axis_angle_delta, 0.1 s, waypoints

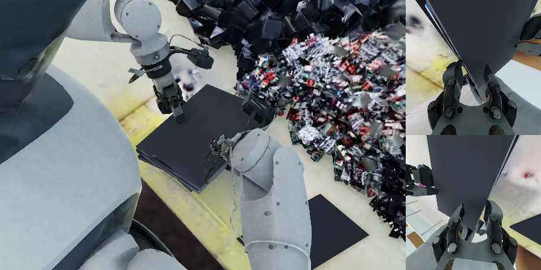R 321 -63 129, 14 50 -86, 29 -85 -44, 47. L 315 80 123, -11 -52 -84, -25 -81 53, 41. Camera 37 -287 987, 30 30 -91, 71 -70 0

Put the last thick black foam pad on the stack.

right position: -0.4 0.3 -0.3; rotation: 0.54 0.32 0.78 0.9; gripper: 4.4
left position: -0.3 -0.4 0.0; rotation: -0.79 -0.07 -0.61 1.1; gripper: 3.9
